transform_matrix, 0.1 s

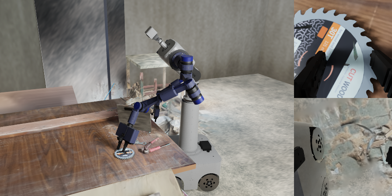R 228 -421 -327, 15 1 -99, -3 -100 -1, 82. L 614 737 24, 40 30 -87, 59 -81 0, 42. Base. Camera 618 2144 867, -11 -93 -34, -99 12 0
right matrix: 0.989 -0.031 0.145 0.228 -0.033 -0.999 0.010 -0.421 0.145 -0.015 -0.989 -0.327; gripper: 0.082
left matrix: 0.699 0.591 0.402 0.614 0.510 -0.807 0.298 0.737 0.500 -0.003 -0.866 0.024; gripper: 0.042
base: 0.000 0.000 0.000

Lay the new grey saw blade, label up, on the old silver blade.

right matrix: 0.989 -0.031 0.145 0.228 -0.033 -0.999 0.010 -0.421 0.144 -0.015 -0.989 -0.327
left matrix: 0.700 0.589 0.403 0.614 0.511 -0.808 0.293 0.736 0.499 0.001 -0.867 0.021; gripper: 0.056
base: 0.000 0.000 0.001
